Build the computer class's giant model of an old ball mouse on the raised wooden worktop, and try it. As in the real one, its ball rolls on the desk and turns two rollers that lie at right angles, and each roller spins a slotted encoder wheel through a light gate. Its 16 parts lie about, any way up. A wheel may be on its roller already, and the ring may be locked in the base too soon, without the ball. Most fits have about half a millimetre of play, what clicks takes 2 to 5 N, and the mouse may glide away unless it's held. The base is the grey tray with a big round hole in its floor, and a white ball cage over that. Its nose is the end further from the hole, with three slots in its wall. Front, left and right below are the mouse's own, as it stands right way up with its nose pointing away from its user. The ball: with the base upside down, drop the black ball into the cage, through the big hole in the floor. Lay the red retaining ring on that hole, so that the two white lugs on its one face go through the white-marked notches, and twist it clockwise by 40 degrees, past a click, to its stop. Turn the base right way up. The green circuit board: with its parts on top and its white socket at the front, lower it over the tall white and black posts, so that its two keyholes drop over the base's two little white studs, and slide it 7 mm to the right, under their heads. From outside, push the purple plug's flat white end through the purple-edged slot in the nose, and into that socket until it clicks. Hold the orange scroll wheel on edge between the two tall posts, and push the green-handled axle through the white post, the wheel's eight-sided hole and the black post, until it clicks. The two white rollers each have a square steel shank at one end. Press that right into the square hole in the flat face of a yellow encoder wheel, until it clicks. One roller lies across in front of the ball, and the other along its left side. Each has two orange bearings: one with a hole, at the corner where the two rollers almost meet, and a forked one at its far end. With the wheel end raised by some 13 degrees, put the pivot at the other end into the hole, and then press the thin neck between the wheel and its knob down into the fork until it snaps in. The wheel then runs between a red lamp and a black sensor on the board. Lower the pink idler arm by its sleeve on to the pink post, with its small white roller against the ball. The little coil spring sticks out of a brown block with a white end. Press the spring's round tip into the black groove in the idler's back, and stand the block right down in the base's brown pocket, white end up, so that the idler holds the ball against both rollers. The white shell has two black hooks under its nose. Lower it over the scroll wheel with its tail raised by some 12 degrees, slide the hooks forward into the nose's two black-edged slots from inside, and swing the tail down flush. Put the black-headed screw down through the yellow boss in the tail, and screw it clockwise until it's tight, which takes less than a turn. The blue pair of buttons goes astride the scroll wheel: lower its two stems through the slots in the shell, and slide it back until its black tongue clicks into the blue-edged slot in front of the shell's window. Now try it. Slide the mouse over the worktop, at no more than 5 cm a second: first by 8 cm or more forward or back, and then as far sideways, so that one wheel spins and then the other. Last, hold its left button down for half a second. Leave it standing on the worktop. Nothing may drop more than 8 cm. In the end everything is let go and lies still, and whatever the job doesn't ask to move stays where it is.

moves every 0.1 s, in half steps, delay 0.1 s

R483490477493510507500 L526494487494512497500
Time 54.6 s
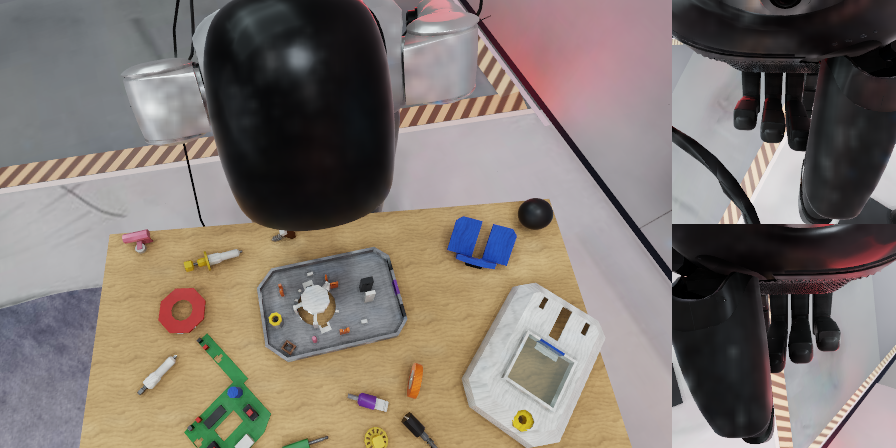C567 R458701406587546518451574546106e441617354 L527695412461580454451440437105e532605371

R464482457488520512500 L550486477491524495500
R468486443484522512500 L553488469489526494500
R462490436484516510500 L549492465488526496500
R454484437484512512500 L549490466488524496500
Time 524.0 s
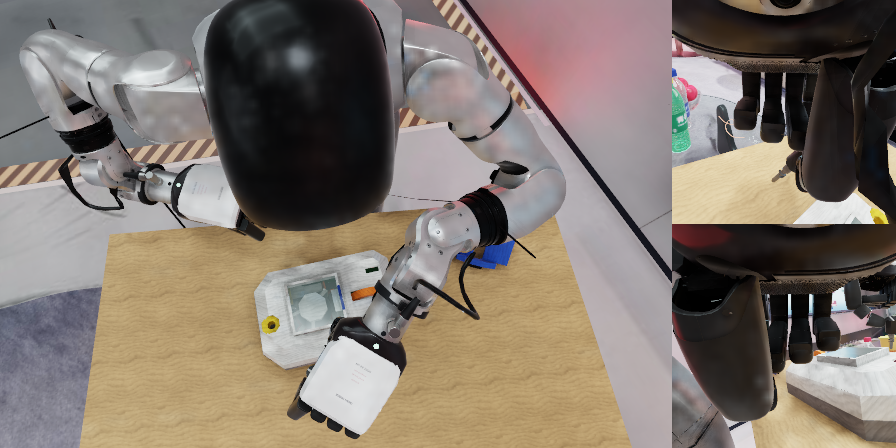C567 R473657325558579518581446477026e413596342 L489650260449580531556504583018e555611310

L445482545525498536490
L445482545525498536490
L444478543524498534490
L461484531517498523490
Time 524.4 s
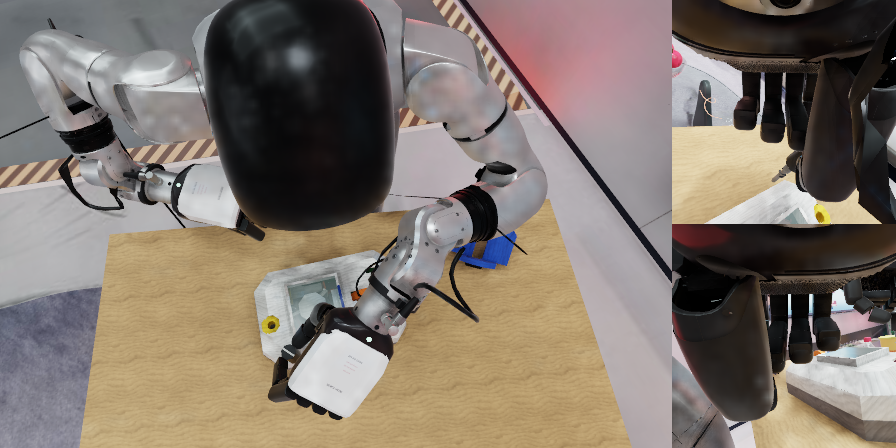C567 R473657325558579518581446477026e413596342 L480648267433563539552502585018e552615312

L466486530513498520490e483522520
L469490532513498520490e485522524
L467490534513498520490
L473494537508498513490
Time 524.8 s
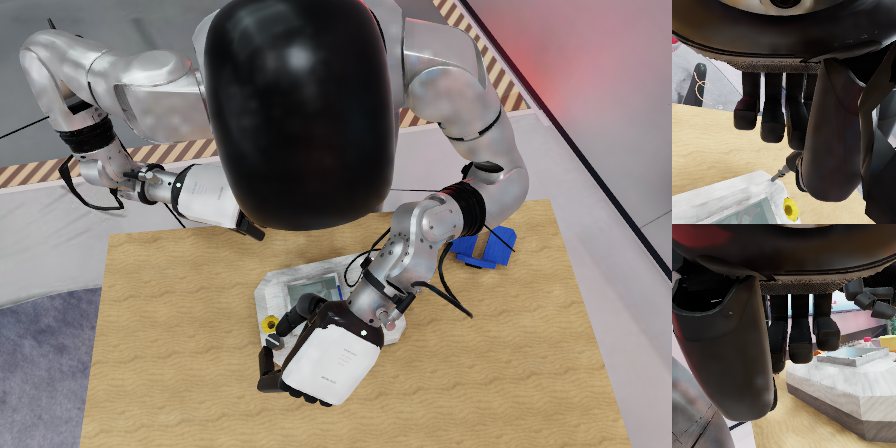C567 R473657325558579518581446477026e413596342 L476647270425552541548500588018e549619316

L481496532503494508490
L485500532501492504490
L486498526
L486500528504498503490
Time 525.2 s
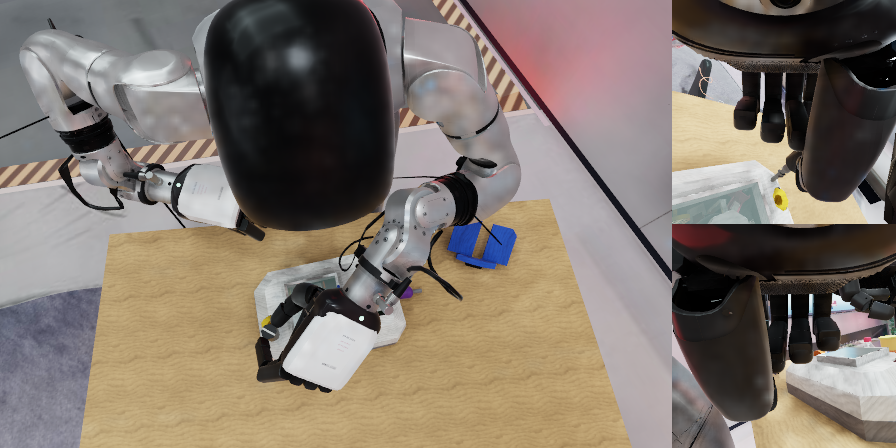C567 R473657325558579518581446477026e413596342 L474647273421549537543500591018e548621319

L488504531502496502490
L485504534501494504490
L485506536504496503490
L485506532506502503490
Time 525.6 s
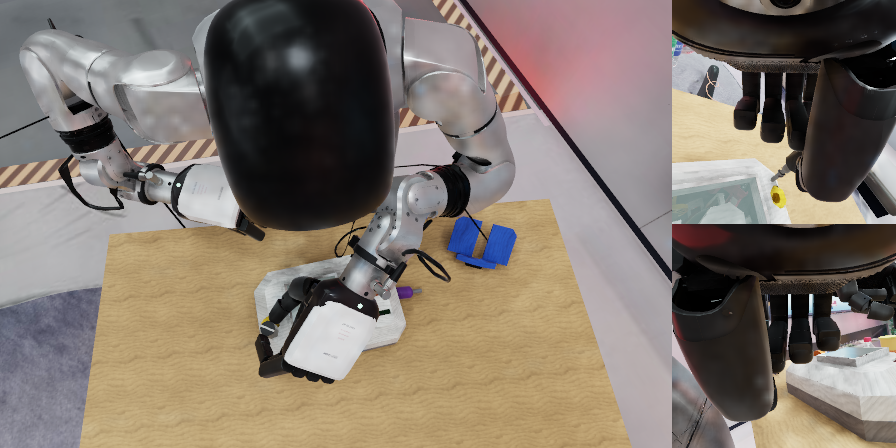C567 R473657325558579518581446477026e413596342 L474647274419549531537503593018e547622321

L488506529508504503490
L488506527508506503490
L488506527508506503490
L488506527508508501490
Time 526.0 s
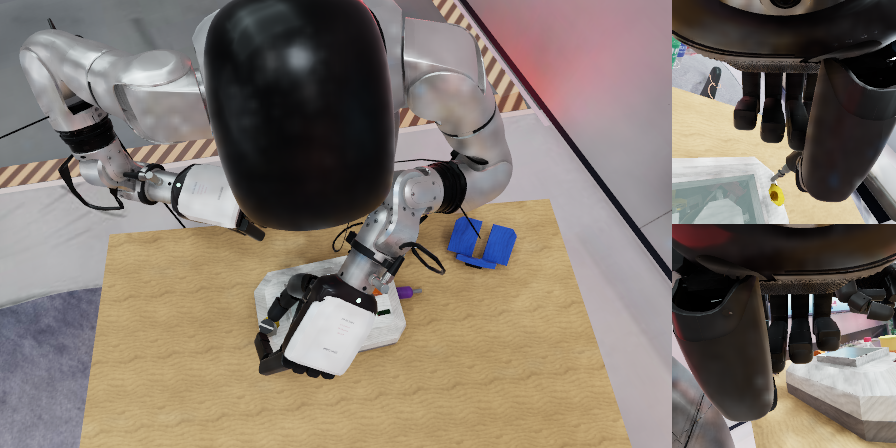C567 R473657325558579518581446477026e413596342 L474647274418549529535503594018e546623322

L488506527508508501490
L490506527508506501490e494504511
L493506521506504501490e496504512
L498496502
L500490488492500501490
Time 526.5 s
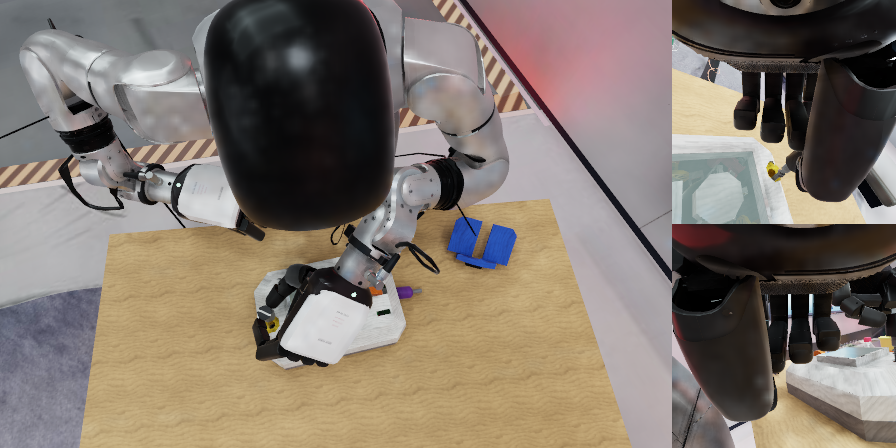C567 R473657325558579518581446477026e413596342 L472649279419547535538497592018e546623324

L499492492
L499494494
L503498496
hold
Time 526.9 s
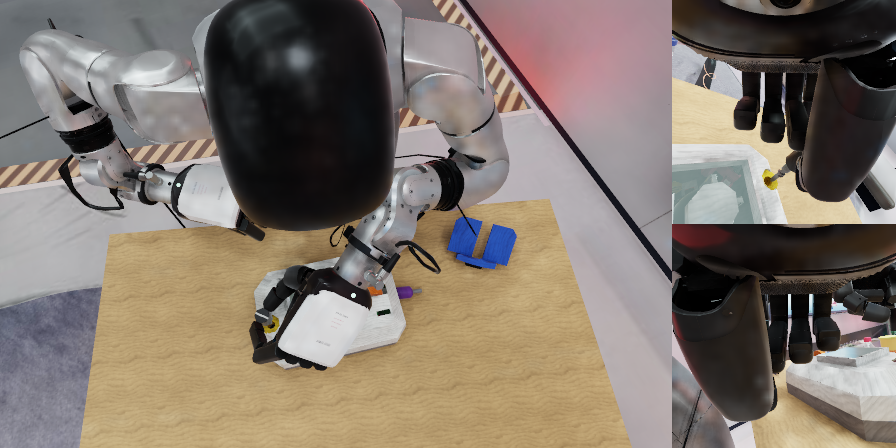C567 R473657325558579518581446477026e413596342 L472647278418547534539501592018e546623324

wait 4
L500504502497500504490
L497508504495502507490
L497512504495502507490
L496514499497502506490
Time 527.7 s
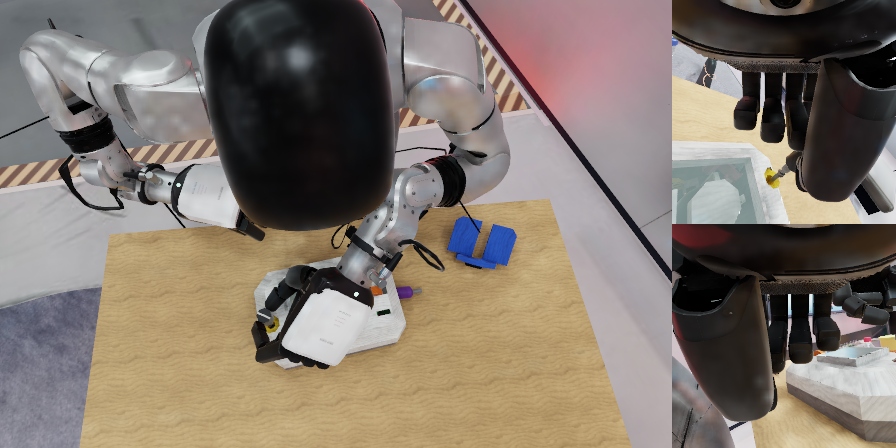C567 R473657325558579518581446477026e413596342 L472649278417546533538503592018e547623326

L496516499
L496520499
L498520502
L498520502
